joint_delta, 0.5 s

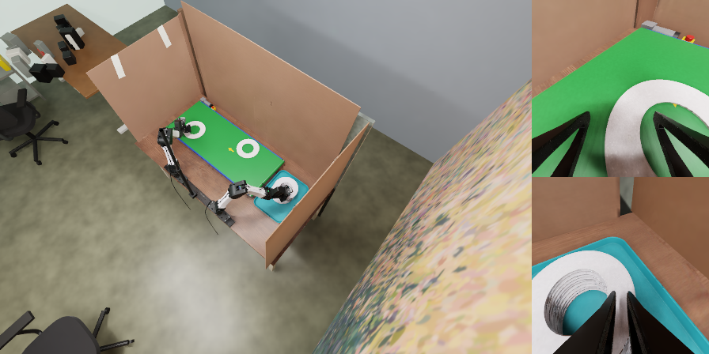R joints -38 121 76 5 -10 -6, 457 -578 91, 70 -37 -61, -47 -88 -1, 15. L joints 39 105 47 23 -1 0, 360 548 89, 64 52 -57, 63 -77 0, 81. Camera -278 -984 2001, 34 30 -89, 66 -75 0

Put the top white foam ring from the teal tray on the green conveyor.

R500500500500500500499 L497520484510500494499
